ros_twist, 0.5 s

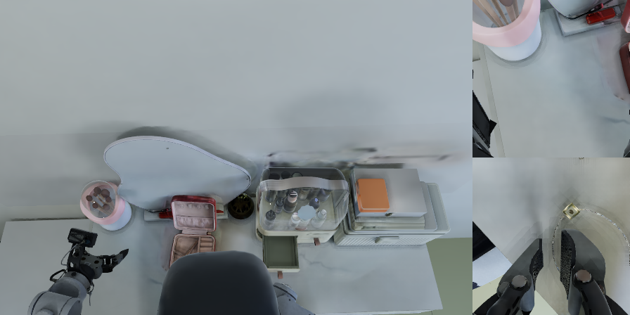R 205 -80 12, 16 25 -95, 85 -53 0, 15. L 353 347 202, 78 -21 -59, -25 -97 1, 121. Camera 76 -31 1299, 45 -1 -89, -3 -100 0

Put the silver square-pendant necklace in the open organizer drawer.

right_twist: {linear: {x: 0.000, y: 0.001, z: -0.003}, angular: {x: 0.00, y: 0.00, z: 0.00}}
right_gripper: {position: 0.000}
left_twist: {linear: {x: 0.000, y: 0.000, z: 0.000}, angular: {x: 0.00, y: 0.00, z: 0.00}}
left_gripper: {position: 0.121}
